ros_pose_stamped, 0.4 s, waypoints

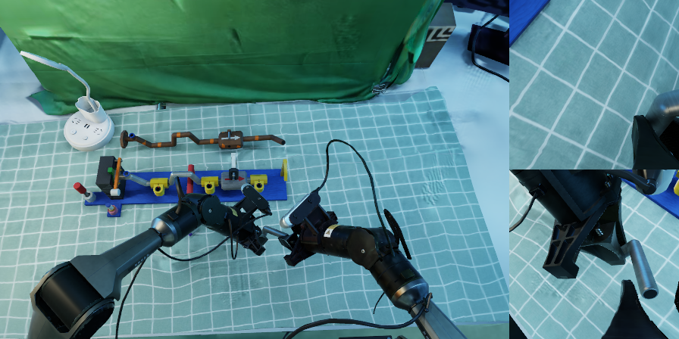R 247 -122 158, 30 50 -81, 68 -71 -19, 35. L 265 -60 75, -5 -54 -84, -78 -50 37, 14. Camera 48 -27 902, 43 -3 -90, -3 -100 2
right_pose: {position: {x: 0.2471, y: -0.1219, z: 0.1576}, orientation: {x: -0.893, y: -0.329, z: -0.239, w: 0.192}}
right_gripper: {position: 0.0352}
left_pose: {position: {x: 0.2655, y: -0.0598, z: 0.0754}, orientation: {x: 0.861, y: -0.423, z: 0.103, w: 0.265}}
left_gripper: {position: 0.0144}

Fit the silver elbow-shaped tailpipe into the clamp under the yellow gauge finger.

right_pose: {position: {x: 0.2519, y: -0.1155, z: 0.1362}, orientation: {x: -0.899, y: -0.316, z: -0.236, w: 0.190}}
right_gripper: {position: 0.0357}
left_pose: {position: {x: 0.2654, y: -0.0599, z: 0.0754}, orientation: {x: 0.861, y: -0.423, z: 0.103, w: 0.265}}
left_gripper: {position: 0.0000}
